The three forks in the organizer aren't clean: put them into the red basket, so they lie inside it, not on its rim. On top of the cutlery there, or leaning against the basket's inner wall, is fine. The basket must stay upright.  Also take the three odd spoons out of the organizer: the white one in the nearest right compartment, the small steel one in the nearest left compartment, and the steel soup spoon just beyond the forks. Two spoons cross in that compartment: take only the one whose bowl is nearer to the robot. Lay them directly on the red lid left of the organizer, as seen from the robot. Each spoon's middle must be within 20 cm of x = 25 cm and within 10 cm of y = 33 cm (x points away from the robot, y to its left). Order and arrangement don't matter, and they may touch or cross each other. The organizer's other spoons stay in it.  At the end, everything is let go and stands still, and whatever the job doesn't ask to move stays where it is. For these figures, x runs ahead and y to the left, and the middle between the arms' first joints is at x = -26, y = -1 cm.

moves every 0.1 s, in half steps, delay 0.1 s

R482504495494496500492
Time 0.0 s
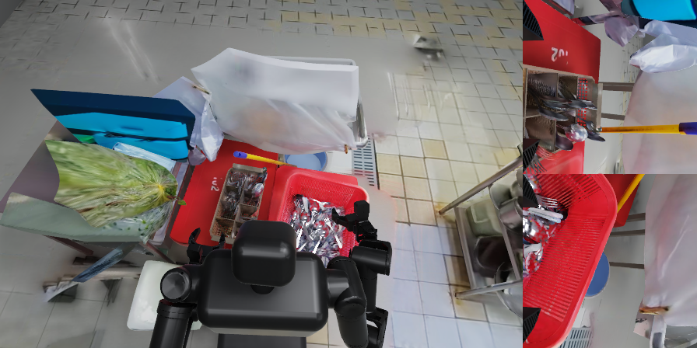C561 R588781371483556581597496523095e584772249 L449786347519528594598498481095e431735211

R465508490488490501492
R429510485478480502474
R402516479468474502478
R390514478476466504464
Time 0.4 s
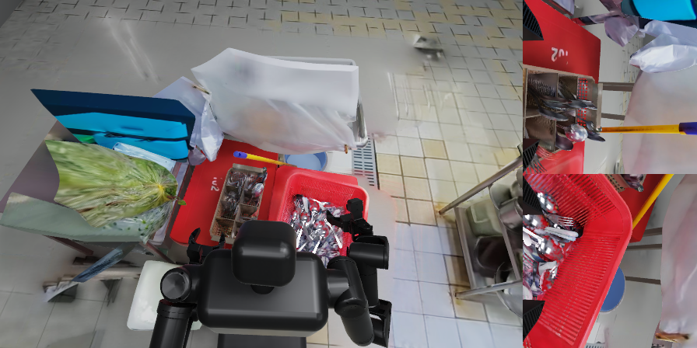C561 R575785367473568568594503535074e592770255 L449786347519528594598498481095e431735211

R437504490482484501474
R439510486472488500484e630418589
R425512483460482497475e646396636
R386510470448472500479e650370674
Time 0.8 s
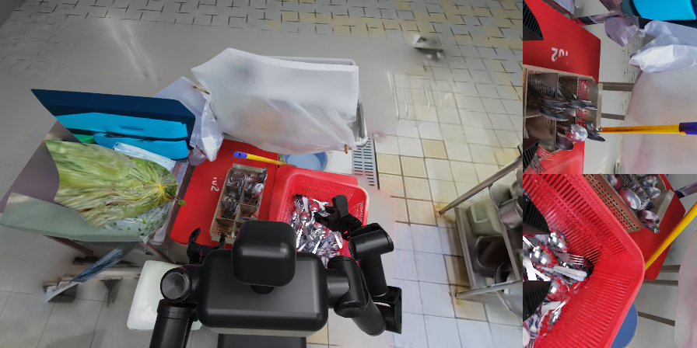C561 R563788365464572559589507545047e601767264 L449786347519528594598498481095e431735211

R363506463442472496472e639348707
R357510456435478490481e598354732
R361516460436494476489e547376743
R375526467439510460500e493402741
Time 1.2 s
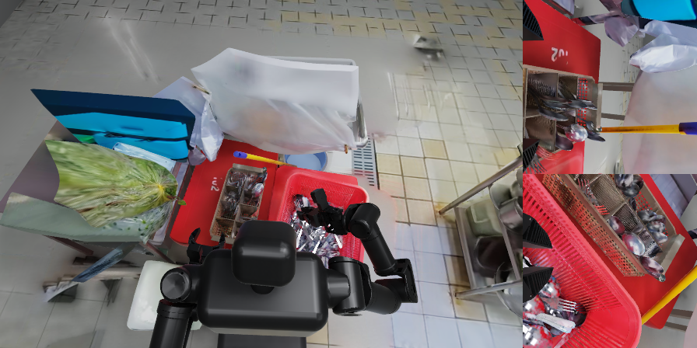C561 R539788365452577543579517558018e612758285 L449786347519528594598498481095e431735211

R386538476444520446500e440426735
R389546486449522435500e393446724
R385548490457520431500e365430716
R381542496468514436500e351402699
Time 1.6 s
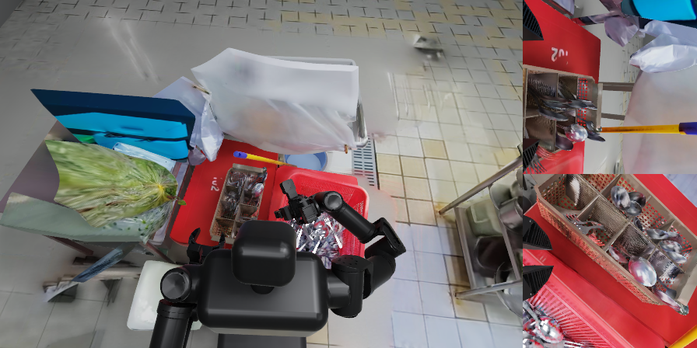C561 R516790364467591526586518547017e604749315 L449786347519528594598498481095e431735211

R397544495476506450500e360414646
R418546498482502465500e376448585
R448538496487502483500
R468528496491502493500
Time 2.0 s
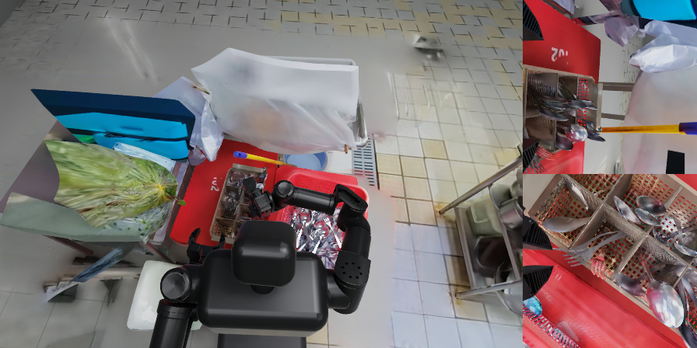C561 R495798361495599509591501542017e580737341 L449786347519528594598498481095e431735211

R488514499496502496500e483482513
R496504500e497480510
R502498504
hold
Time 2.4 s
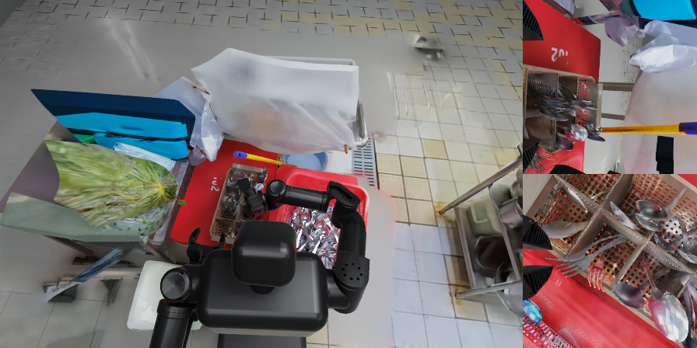C561 R492801361498600507591499541017e574736343 L449786347519528594598498481095e431735211

hold
R500508500
R500514500
R500532500e500484506
R500548500498502500500e497482508
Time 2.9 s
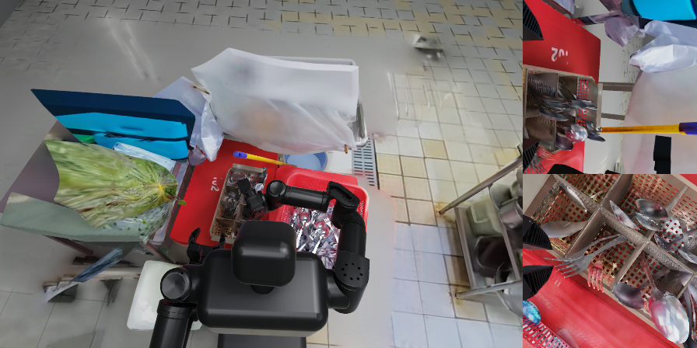C561 R492804360496600506591501541017e574735343 L449786347519528594598498481095e431735211

R504546506
R502540504
R498532500
R500530500e492486507
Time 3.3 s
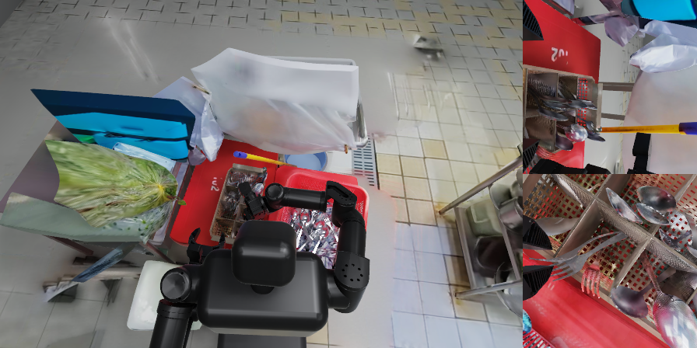C561 R491811361497600506592501540016e573734344 L449786347519528594598498481095e431735211

R504528502e495480510
R508518505
R504508504
R504504504
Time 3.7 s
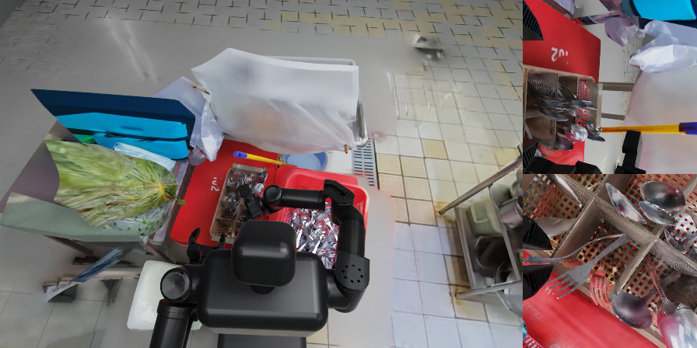C561 R491815361497600505591501540016e572733345 L449786347519528594598498481095e431735211

R504502504502500500484
R502502504502500500484
R502502502500500500490
R500502500500500498492
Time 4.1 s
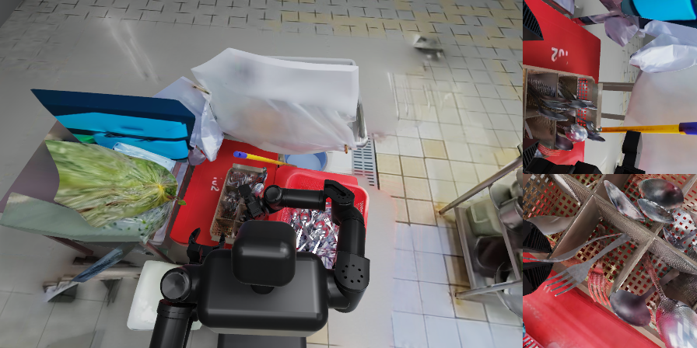C561 R492815362497600506592500540009e572733345 L449786347519528594598498481095e431735211

R500502500500500498492
R502502500500500500492
hold
hold
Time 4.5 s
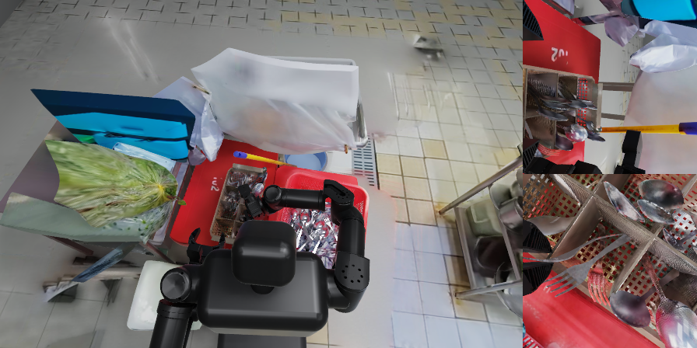C561 R492815362497600506592500540009e572733345 L449786347519528594598498481095e431735211

hold
hold
R502488502
R500476500
R496450502
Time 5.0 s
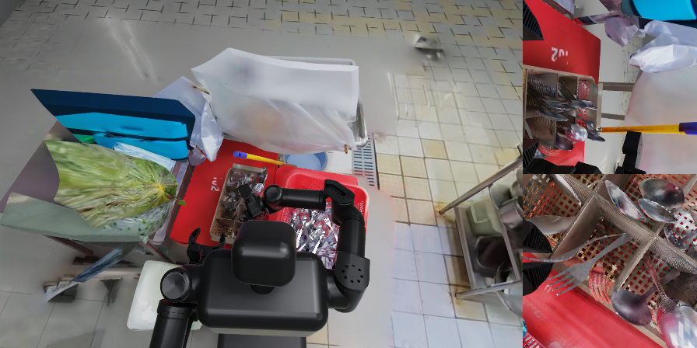C561 R492813361498600506592500540009e574731345 L449786347519528594598498481095e431735211

R494430502
R511414507515498507492e539440509
R528406506525496512492e570434499
R544402503531494514492
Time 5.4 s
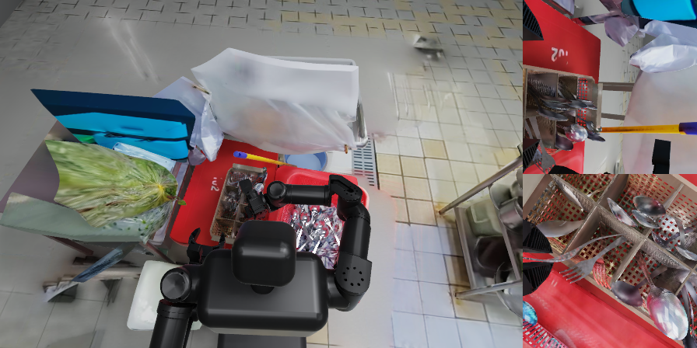C561 R495798362494599514591500541009e581724345 L449786347519528594598498481095e431735211

R544404499533494516492
R534424498527494512492
R522446496519496509492e545462483
R508472497508498505492e522472492
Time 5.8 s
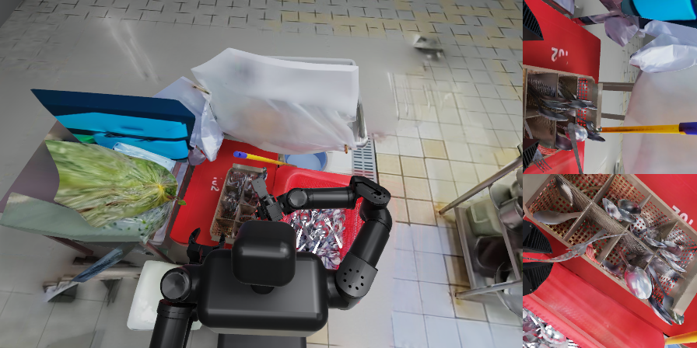C561 R502784362485594531590500543009e594717341 L449786347519528594598498481095e431735211

R502490500
hold
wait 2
R518498497504502502492
R536496496506506502492
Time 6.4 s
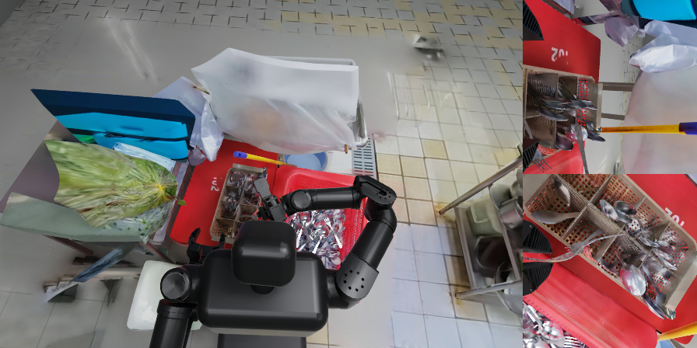C561 R504781363484593534590500543009e599714339 L449786347519528594598498481095e431735211

R573496489510512503492
R601494485514516505492
R615498478515518507492
R611498478517518507492
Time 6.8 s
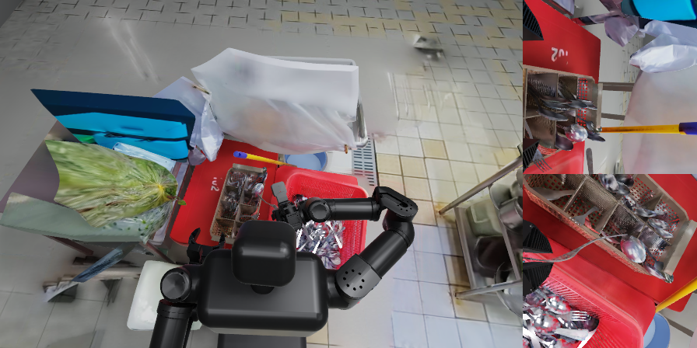C561 R521780362485588545594499534009e613714326 L449786347519528594598498481095e431735211

R613506480514520505492
R611512482512520505492
R611522484512522501492
R611530486510524497492
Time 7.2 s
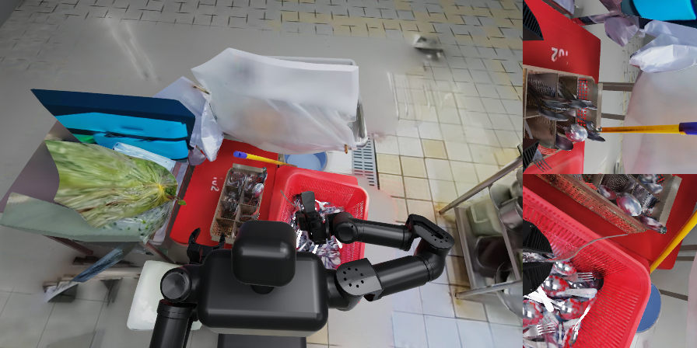C561 R545781360489581557598499520009e630713299 L449786347519528594598498481095e431735211

R609538484508524497492
R611540488510526499492
R601552487508526499492
R595560487508524497492
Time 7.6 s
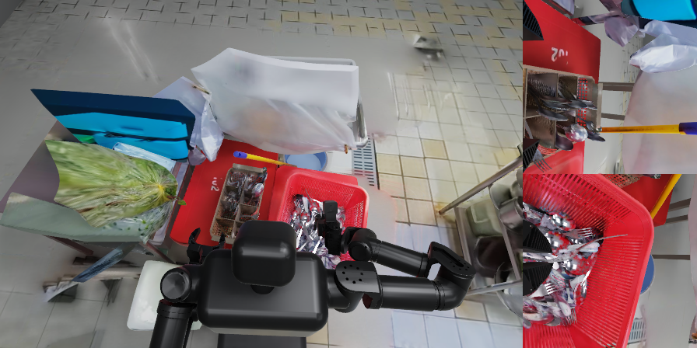C561 R570788359502574567600497500009e634710277 L449786347519528594598498481095e431735211

R577576485506520498492
R567592481502518498492
R543608479500514498492
R533616480502514496492
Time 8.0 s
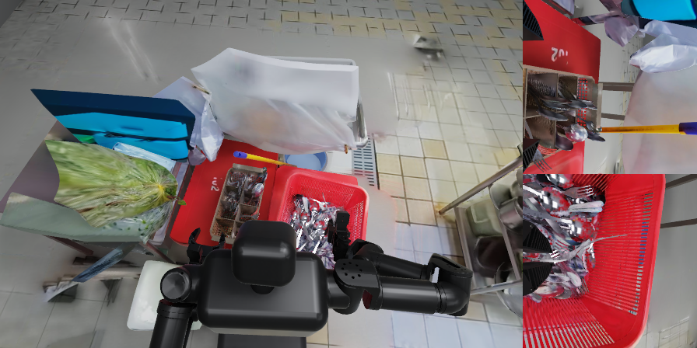C561 R583805357512571570599496487009e634714277 L449786347519528594598498481095e431735211

R523616478502512496492
R521610479500512496492
R513580485500506496492e483558519
R506554494e488540501
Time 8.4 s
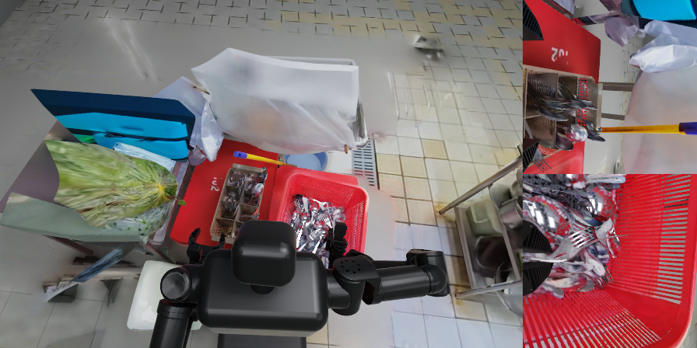C561 R586825354519569570598494480009e631725287 L449786347519528594598498481095e431735211

R504532500
R498520500
R500510500
R500506500
